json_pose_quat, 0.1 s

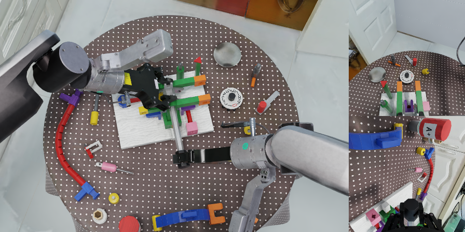R 353 -12 125, 4 72 -69, -18 68 71, 24. L 489 32 156, 17 -68 -71, -97 -25 1, 31. Camera 123 -6 1075, 32 2 -95, 6 -100 0
{"right": {"position": [0.353, -0.012, 0.125], "rotation": [0.057, -0.076, 0.916, 0.390], "gripper": 0.024}, "left": {"position": [0.489, 0.032, 0.156], "rotation": [0.235, 0.732, -0.565, 0.300], "gripper": 0.031}}

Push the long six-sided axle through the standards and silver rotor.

{"right": {"position": [0.352, -0.015, 0.125], "rotation": [0.053, -0.083, 0.917, 0.387], "gripper": 0.000}, "left": {"position": [0.488, 0.032, 0.155], "gripper": 0.000}}
